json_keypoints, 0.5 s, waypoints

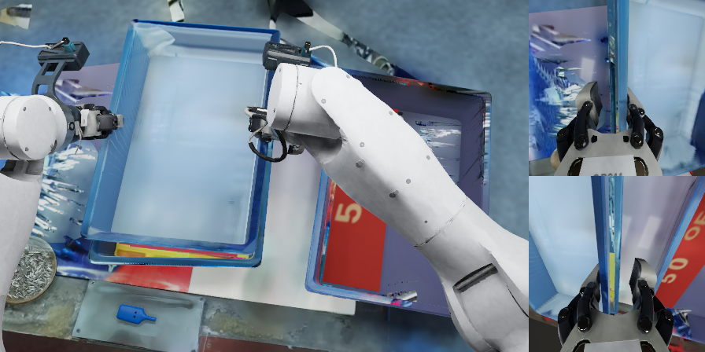R 570 8 126, 32 16 -93, -8 -98 -20, 48. L 606 283 118, 50 -25 -83, -11 -97 22, 41. Camera 178 32 891, 39 -1 -92, -2 -100 0
{"right": {"points": [531.5, -11.3, 238.2, 573.2, 40.9, 132.9, 567.4, -25.4, 119.6]}, "left": {"points": [545.7, 313.2, 217.7, 602.2, 253.5, 125.0, 609.0, 313.0, 111.3]}}

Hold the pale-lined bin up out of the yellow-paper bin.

{"right": {"points": [534.8, -17.6, 236.9, 578.2, 30.9, 130.9, 571.3, -32.9, 119.0]}, "left": {"points": [544.4, 299.2, 221.1, 605.1, 262.7, 123.7, 606.9, 282.2, 119.6]}}
